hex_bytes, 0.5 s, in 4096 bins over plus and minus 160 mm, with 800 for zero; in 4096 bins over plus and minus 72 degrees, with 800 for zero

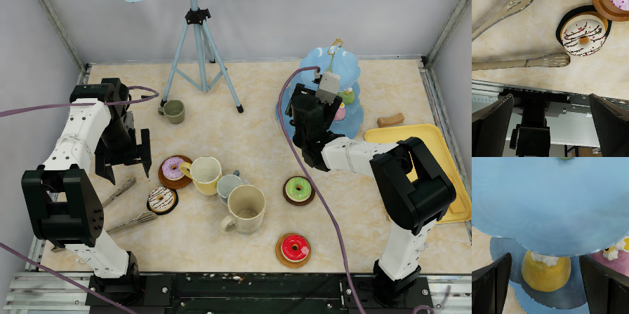R 174 835 641, 27 24 93, 94 15 -31, 70. L -293 834 425, 0 100 -6, 98 1 20, 79. Camera 979, -3 87 49, 100 4 0

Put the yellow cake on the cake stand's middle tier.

8038116F28008008003458008008008008008001CD
